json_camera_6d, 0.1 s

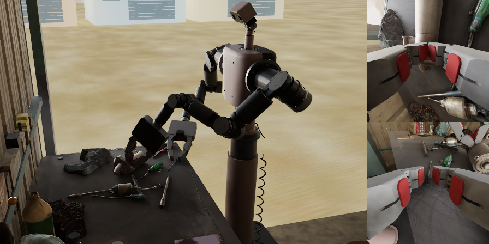R -40 183 1934, -17 67 -73, -98 -7 17, 25. L -249 194 1809, -50 67 55, 72 68 -17, 11. Base. Camera 856, 0 -94 -34
{"right": {"position": [-0.040, 0.183, 1.934], "rotation": [-0.065, -0.743, -0.666, -0.983, -0.067, 0.171], "gripper": 0.025}, "left": {"position": [-0.249, 0.194, 1.809], "rotation": [0.482, -0.305, 0.821, 0.716, 0.677, -0.169], "gripper": 0.011}, "base": [0.000, 0.000, 0.000]}

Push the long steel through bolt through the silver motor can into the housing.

{"right": {"position": [-0.038, 0.179, 1.935], "rotation": [-0.063, -0.744, -0.665, -0.983, -0.068, 0.169], "gripper": 0.026}, "left": {"position": [-0.249, 0.194, 1.808], "rotation": [0.482, -0.305, 0.821, 0.716, 0.677, -0.169], "gripper": 0.011}, "base": [0.000, 0.000, -0.001]}
